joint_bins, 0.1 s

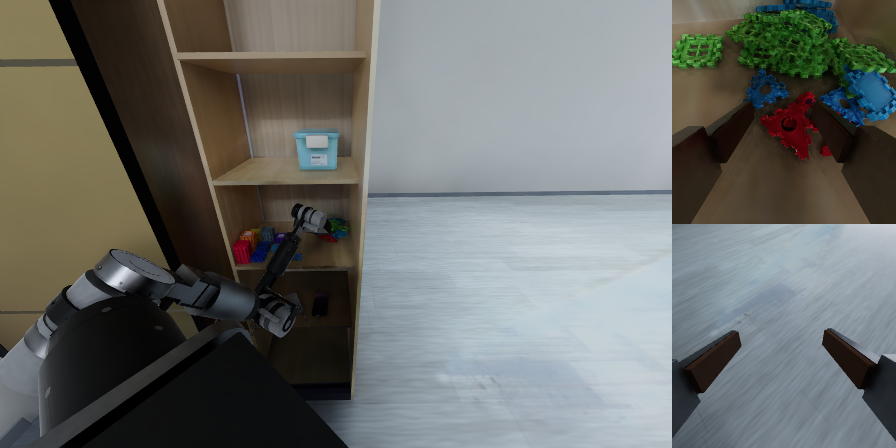R joints 111 -76 -85 -78 17 52 -8, 703 -486 -211, 75 -1 -66, -2 -100 0, 74. L joints -124 -81 85 -91 5 83 -19, 785 695 22, 65 25 -72, 43 -90 7, 51. Torso joints 494. Base. Head 40 29. Camera 113 35 584, 67 57 -48, 64 -77 -1

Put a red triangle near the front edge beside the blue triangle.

128 128 128 128 128 128 128 255 128 128 128 128 128 128 128 165 128 128 128 128 128 128
